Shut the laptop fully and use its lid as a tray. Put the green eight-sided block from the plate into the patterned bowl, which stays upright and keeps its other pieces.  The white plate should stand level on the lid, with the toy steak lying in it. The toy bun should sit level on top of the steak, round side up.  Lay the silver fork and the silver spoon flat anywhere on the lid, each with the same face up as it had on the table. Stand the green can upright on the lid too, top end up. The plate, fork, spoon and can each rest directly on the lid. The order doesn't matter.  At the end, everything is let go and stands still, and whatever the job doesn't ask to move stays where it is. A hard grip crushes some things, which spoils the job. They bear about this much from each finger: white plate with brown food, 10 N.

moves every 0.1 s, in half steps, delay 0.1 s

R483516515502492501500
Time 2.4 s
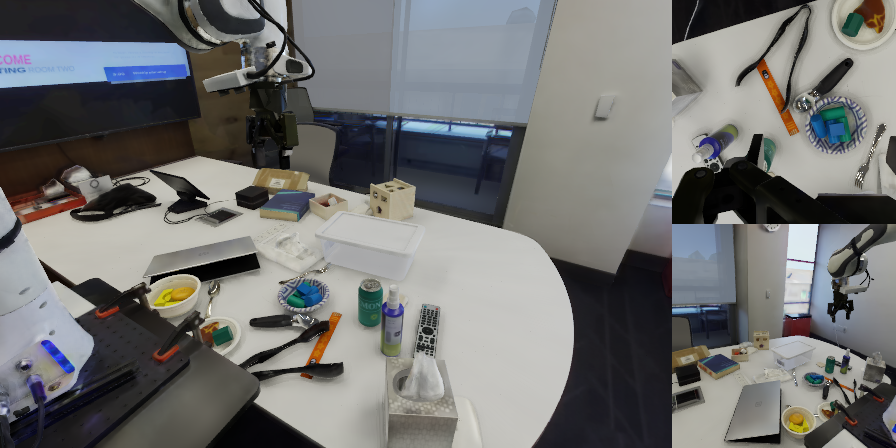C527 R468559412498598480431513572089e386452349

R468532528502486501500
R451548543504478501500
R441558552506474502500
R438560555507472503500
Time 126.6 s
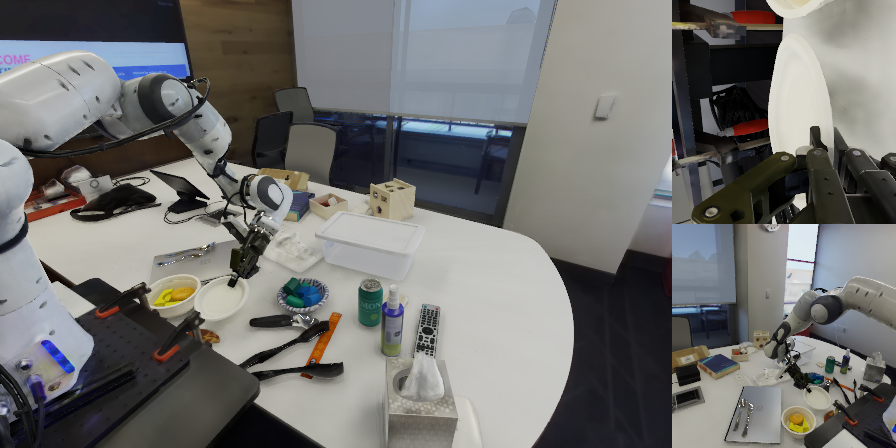C527 R424648436464550421522586545009e403527422

R470450510495454502500
R469466509494448504500
R470474512493446506500
R474478518495446507500
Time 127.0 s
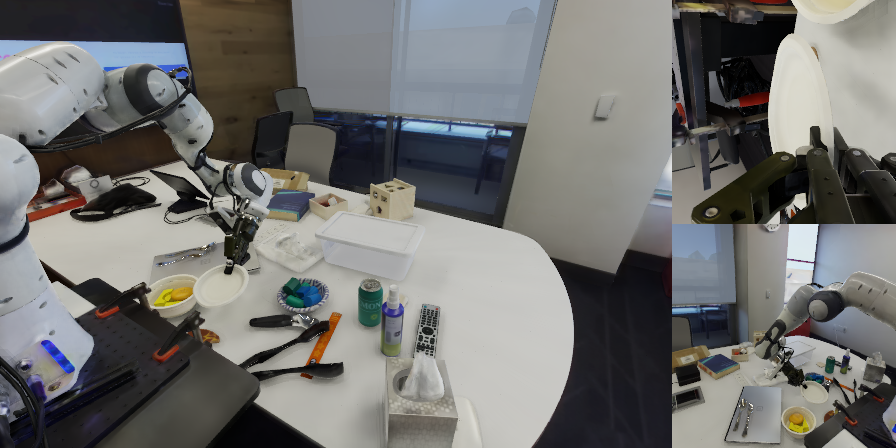C527 R421642441484550415513586549009e395523424

R477480525497446507500
R480484531497446507500
R479486537500446506500
R478488539500446506500
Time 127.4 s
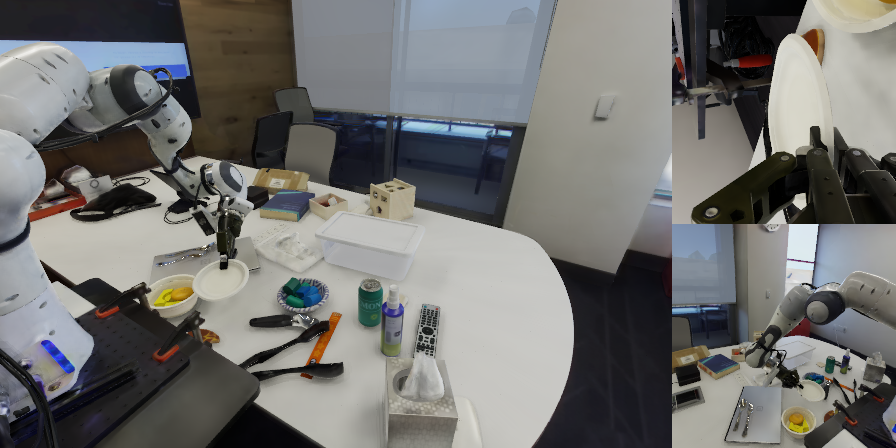C527 R417641445509548413499588548009e385523425

R478490541500446506500
R478490541498446506500
R478490539497446507500
R479490537497446507500
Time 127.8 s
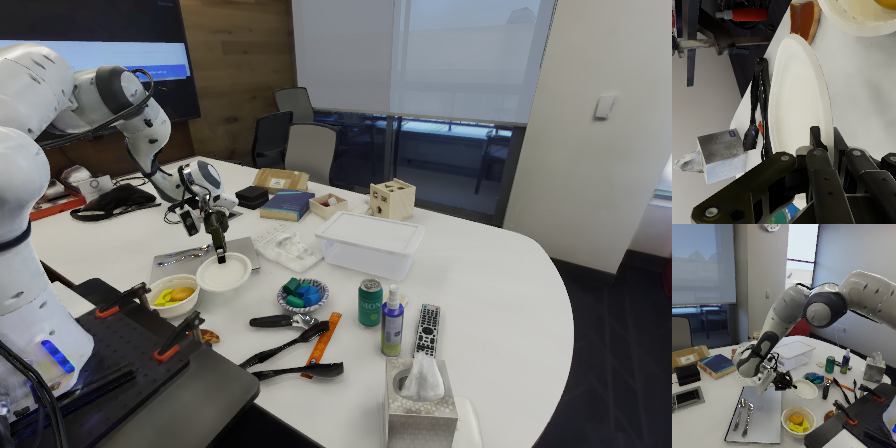C527 R414641452530548418488587547009e377523426

R481492533495446507500
R480490531496446505500
R478488530496446505500
R476486529495446507500
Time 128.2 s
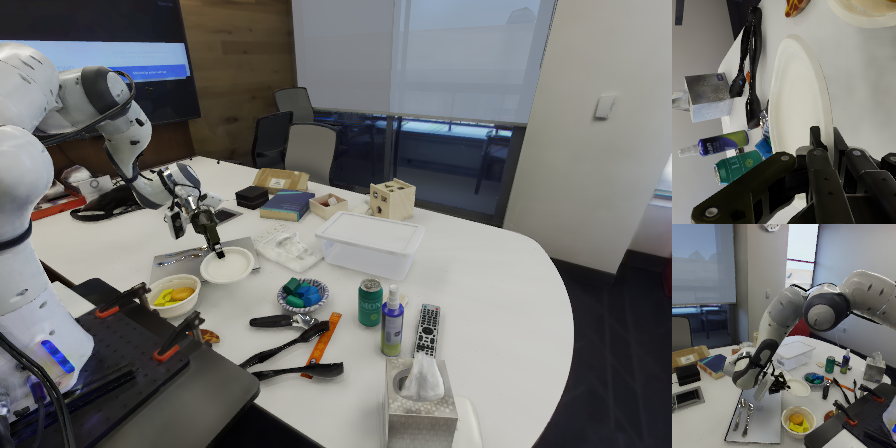C527 R411642461554548431474588540009e367522425

R476484529495446507500
R477482527495446507500
R477482527495446507500
R477484525493446506500
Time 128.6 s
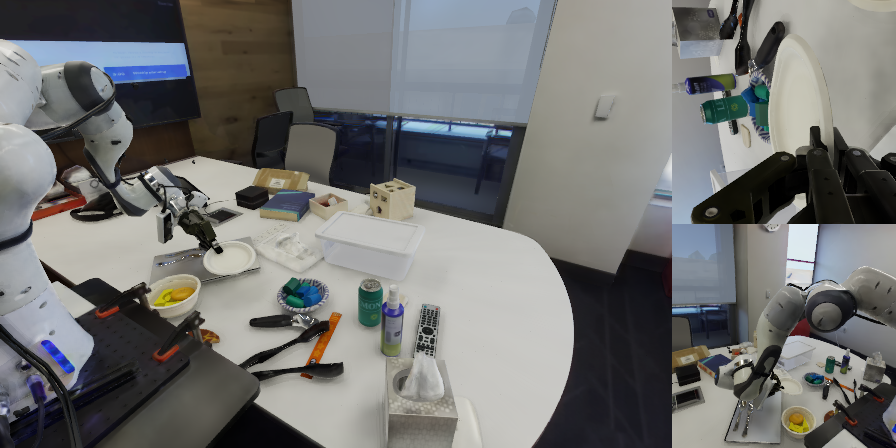C527 R407642468571548449464588532009e360520423

R478484524493446506500
R479486522493444506500
R482486519494444504500
R485486518494446504500
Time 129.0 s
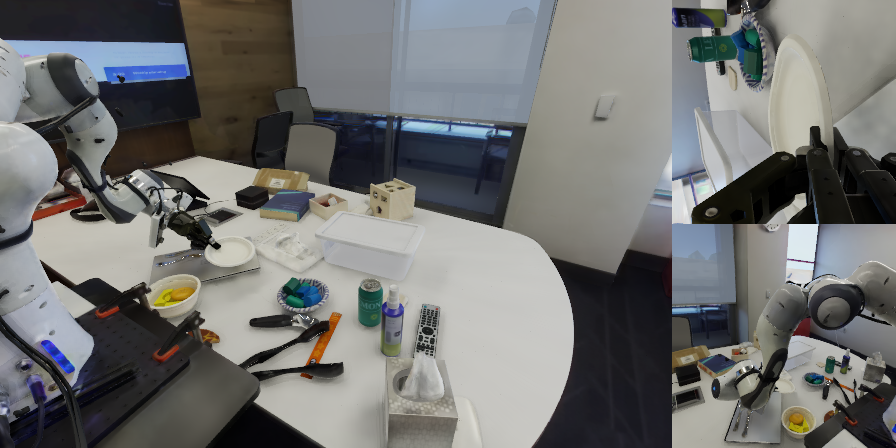C527 R403642476583548470456588520009e354516421

R486486514494446504500
R486488514494446504500
R486490509495446502500
R486490508495448502500
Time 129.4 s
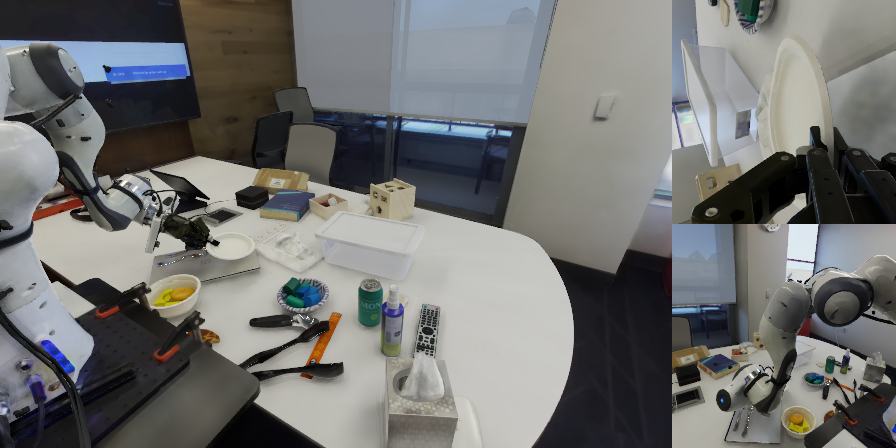C527 R401643482588548495453588505009e349512418

R487492501497452503500
R488494498497458503500
R487502501497470503500
R484510509497480503500
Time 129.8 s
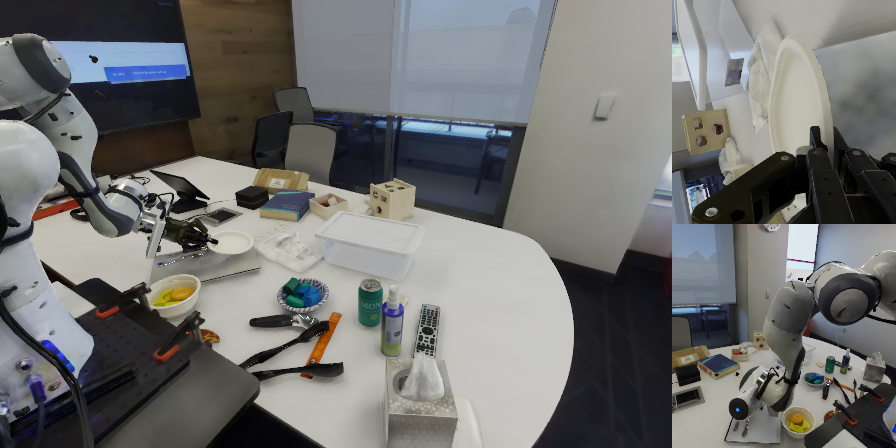C527 R398644486587547516453588492009e346510416

R482528512499490504500
R486542514499494502500
R491542512
R493544508
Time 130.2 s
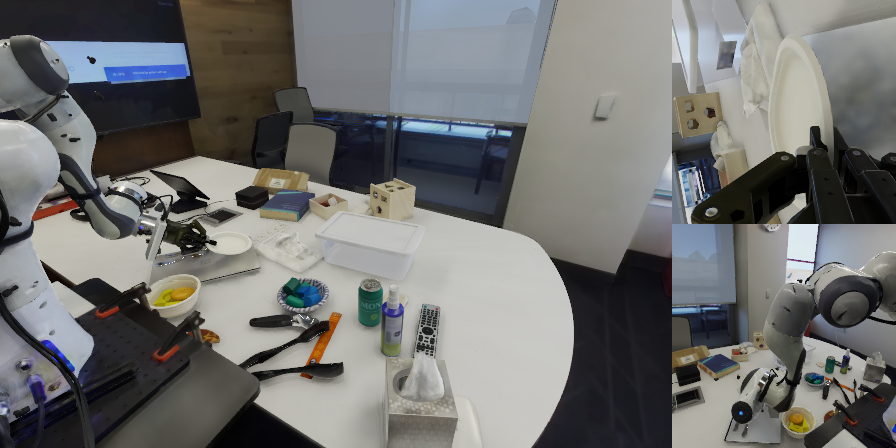C527 R396647488585548521453588489009e345511416

R494544504
R495540502499500504500
R496538500500500506500
R496530499500500506500
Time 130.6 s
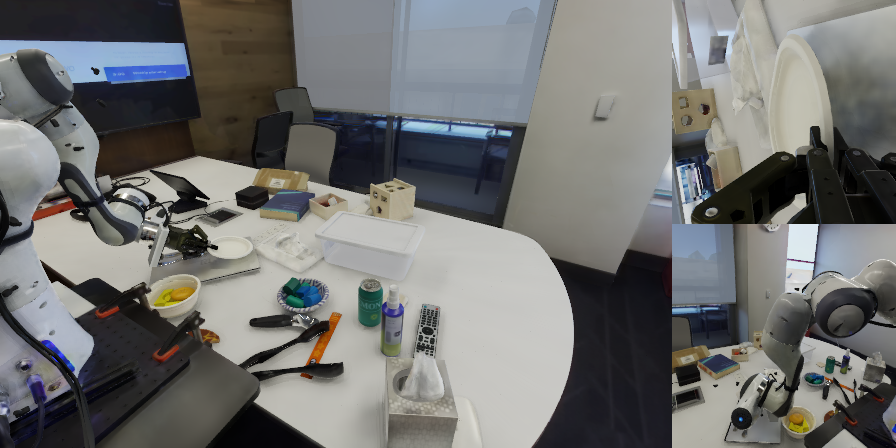C527 R396652489585548522454588488009e344516417

R497528497499502508500
R499526497499502508500
R501528496498502510500
R501528496498502510500
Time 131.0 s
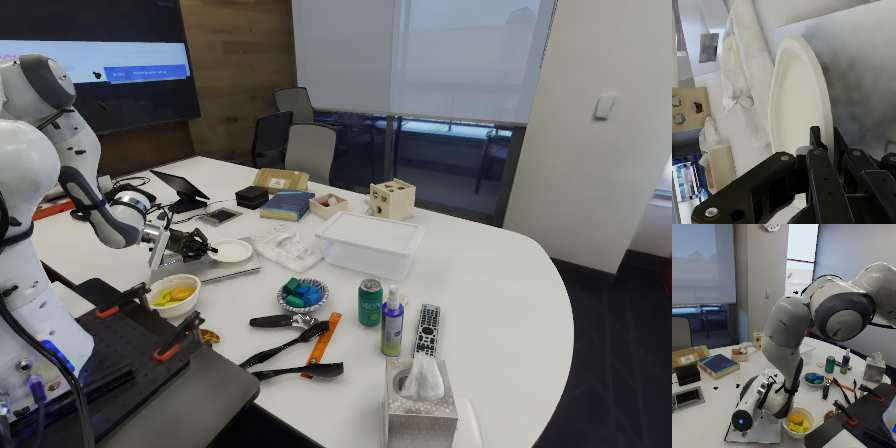C527 R395655489584549522452587488009e344518418

R502530494498502510500
R501524496497502507500
R500518496498502506500
R500514496
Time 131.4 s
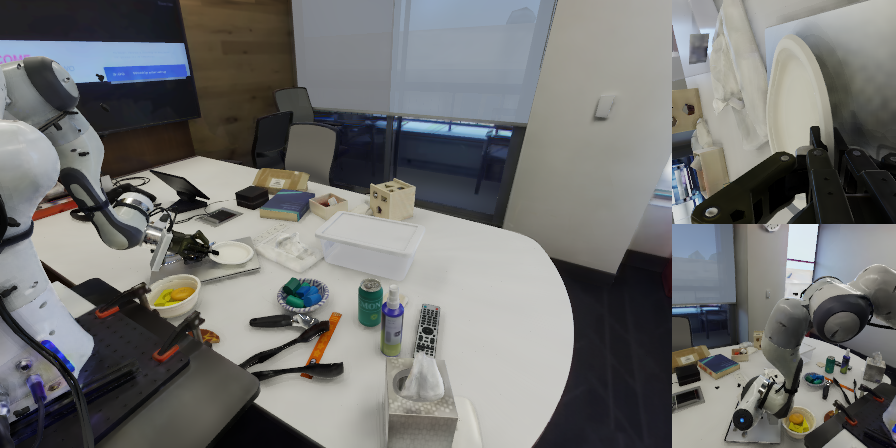C527 R396657489583551522450586488009e345519418

R498512495
R498512495
R498510495
R498510495
R500506496
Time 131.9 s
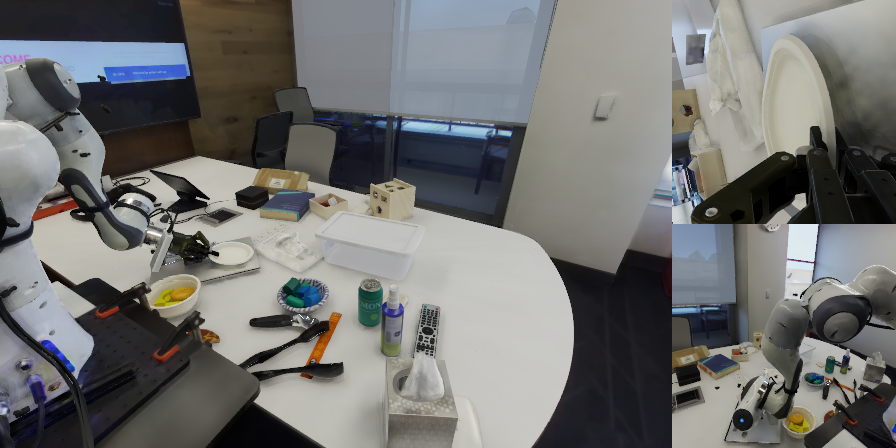C527 R396658489583552521450585488009e346520419

hold
hold
hold
hold
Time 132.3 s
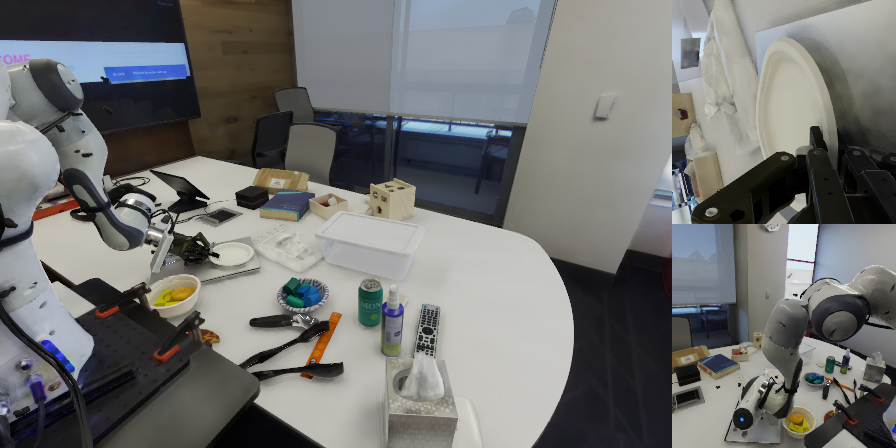C527 R396659489582553520448585488009e347520419

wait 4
R500498500500500500507
R500498500500500500507
R500498500500500500506
hold
hold
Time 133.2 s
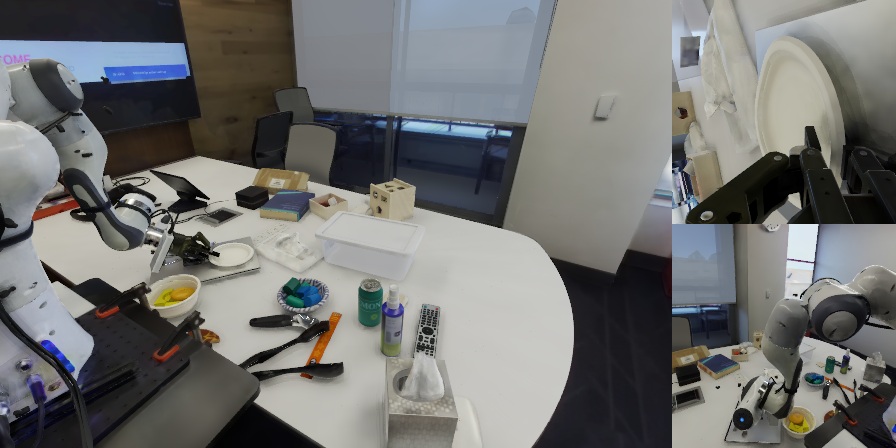C527 R396659489582553521448585487017e347520419

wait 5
R484498496
R469496490499500502500
R456490487499500504500
R451482483498500506500
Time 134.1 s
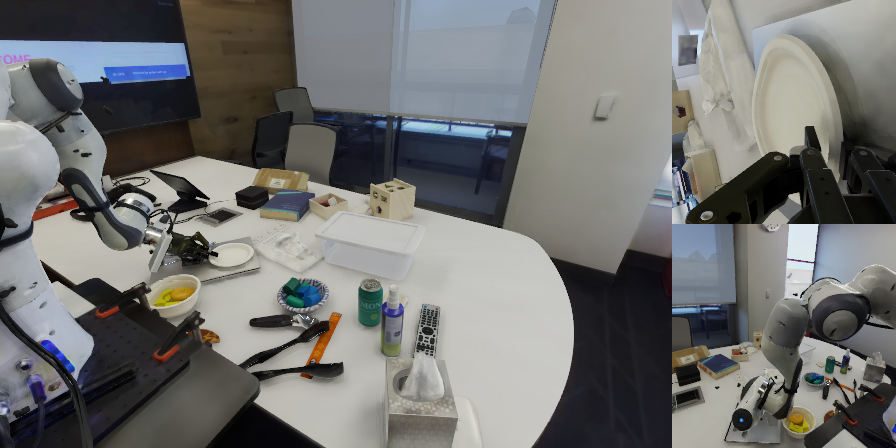C527 R393659489581554521447584487017e347519419

R456458481496502511500
R466438476493504517500
R482420474494504515500
R494410470494506510500
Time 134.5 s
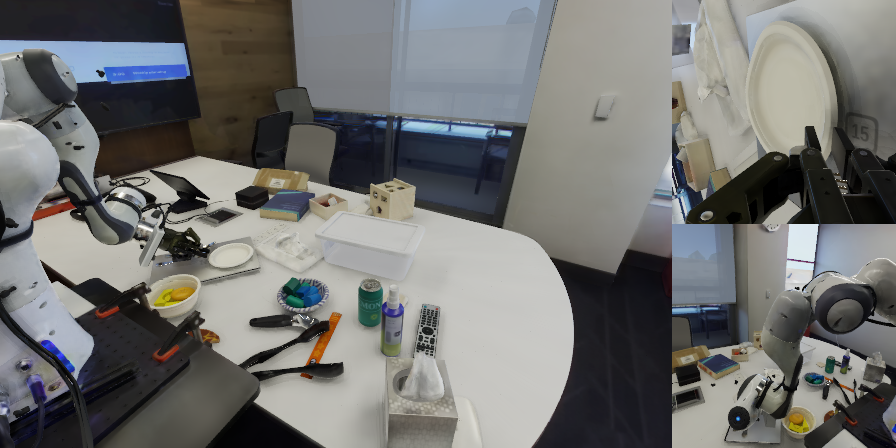C527 R387654490578558523444582486017e346514417

R506420451496512516500
R512434432496516522500
R517458418497524531500
R519472417498530538500
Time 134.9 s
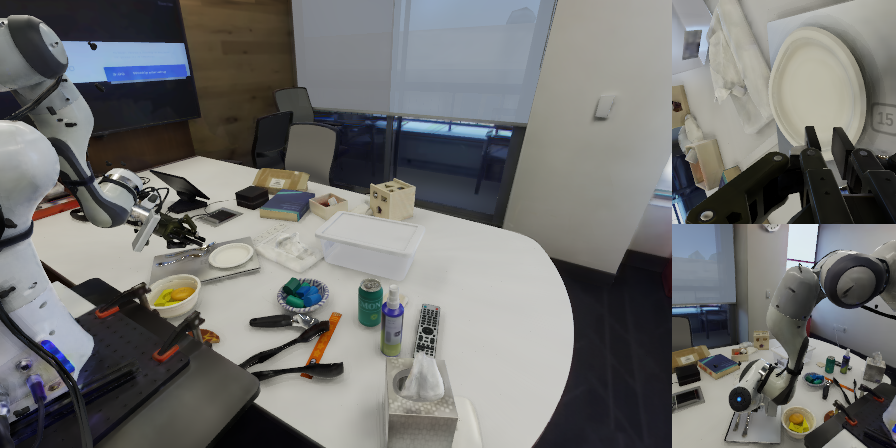C527 R387643487575563520438577488017e350501414

R518484415500534543500
R516490414502536546500
R515494411503538546500
R514496409503538546500
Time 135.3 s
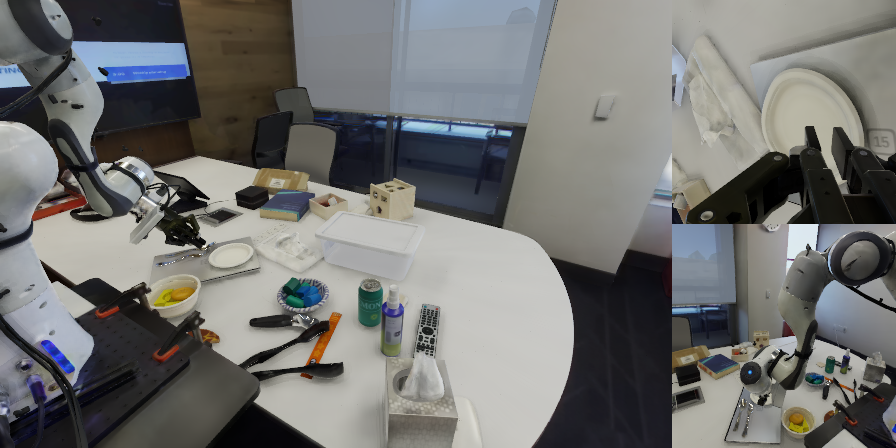C527 R390641478563577511423563497017e359491412

R511496410503540546500
R509496409504540545500
R509496411504540545500
R510496414504538545500
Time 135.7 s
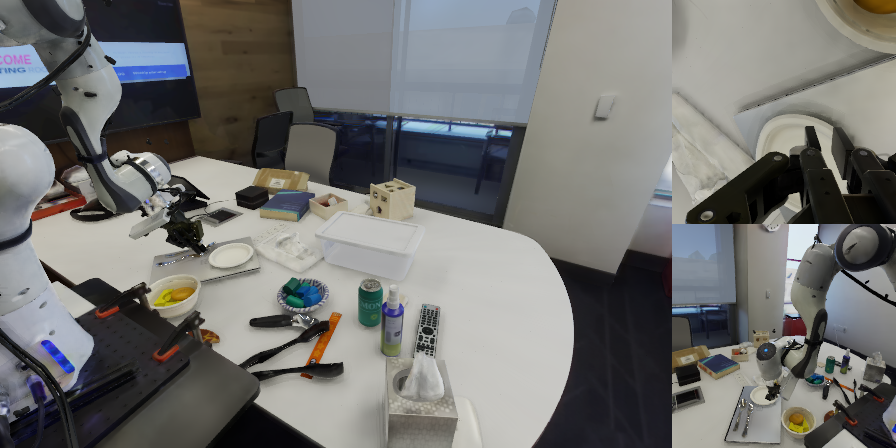C527 R393641468545589504411544513017e370484409

R510494414504536545500
R511494416502536544500
R512494419502536544500
R511492421502534544500
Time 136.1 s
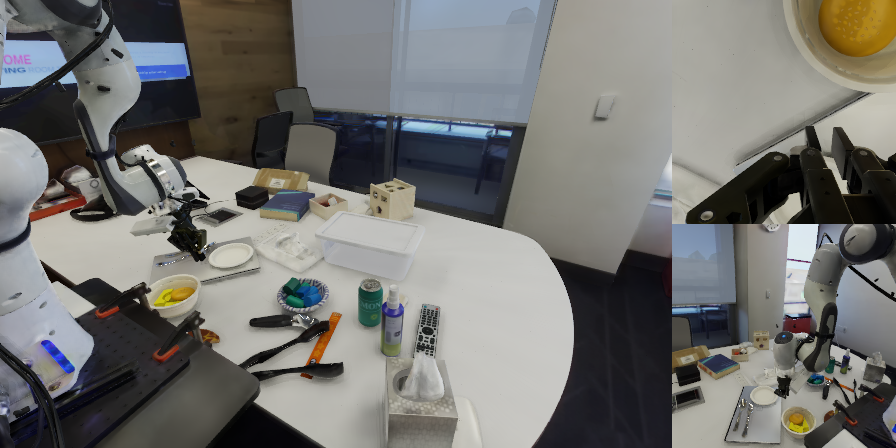C527 R396642457524597501407523530017e382479406

R512492419501536541500
R515494416500538539500
R517494408497542531500
R519494402492546525500
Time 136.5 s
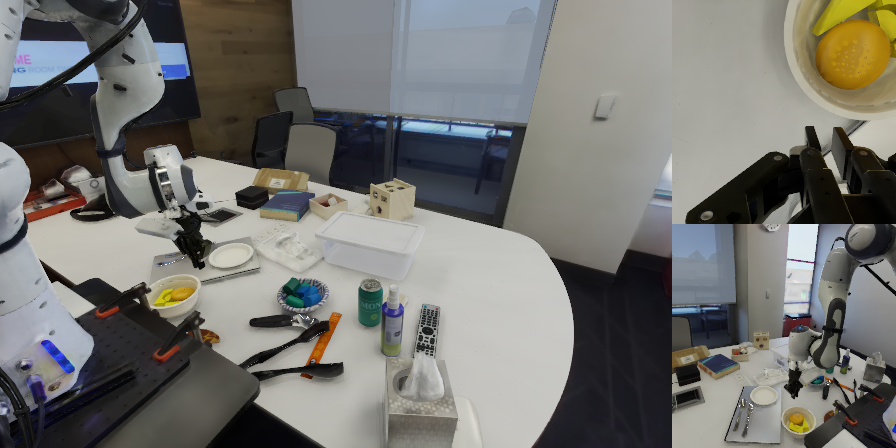C527 R398641448506600499410505544017e396477401

R518494400488548521540
R516494399486550520540
R519494396484550519540
R520496392482550519540
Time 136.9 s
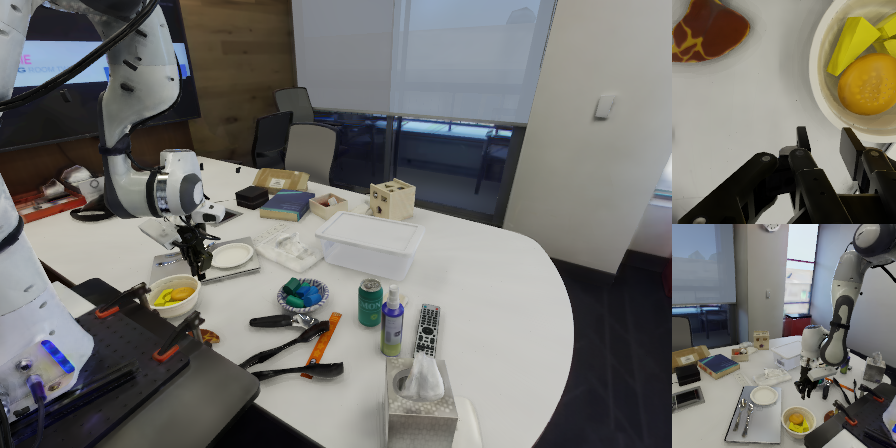C527 R403641434491600496425496565034e410475392

R522498395480550518539
R518500400478550517529
R514506409478550517520
R510510418480550518510
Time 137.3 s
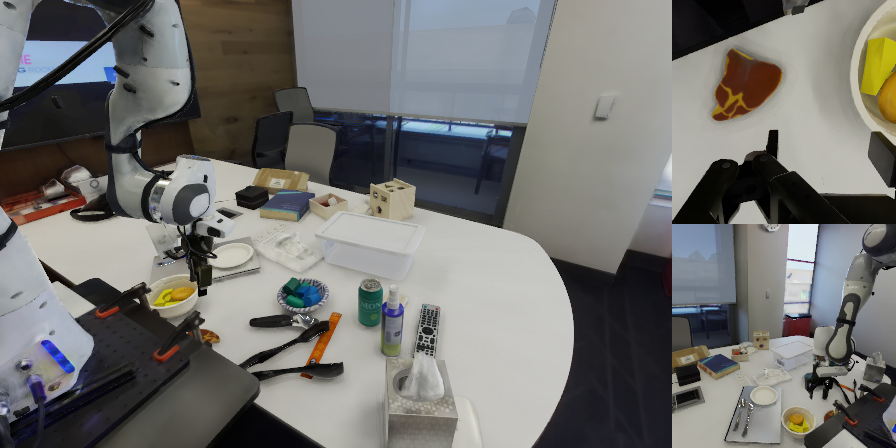C527 R408642420481598492444496582074e420475383

R507524426483542517500
R503532432485532516500
R495534447489522513500
R490542460489514511500
